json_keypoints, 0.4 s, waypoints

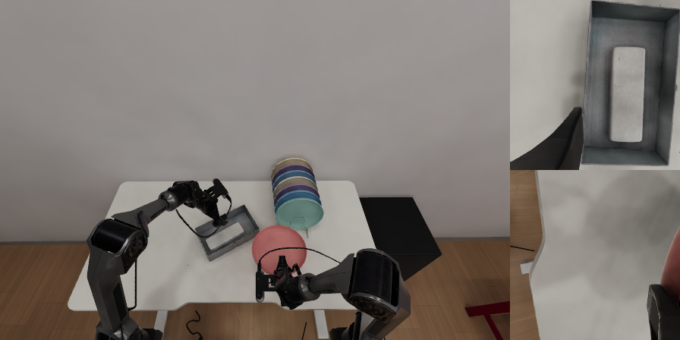R 185 -117 134, 45 0 -89, 89 1 45, 4. L 401 109 195, 20 -30 -93, -82 -57 1, 100. Camera -96 -31 1005, 66 0 -75, -1 -100 0
{"right": {"points": [130.8, -116.6, 241.2, 174.5, -117.1, 128.8, 196.1, -116.8, 139.8]}, "left": {"points": [376.3, 145.1, 306.7, 351.6, 74.8, 195.3, 449.9, 143.1, 194.7]}}

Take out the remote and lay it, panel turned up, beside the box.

{"right": {"points": [113.0, -141.7, 245.6, 159.7, -142.5, 134.7, 177.4, -142.4, 143.9]}, "left": {"points": [375.4, 122.7, 299.7, 346.2, 53.6, 188.5, 447.9, 116.9, 187.0]}}
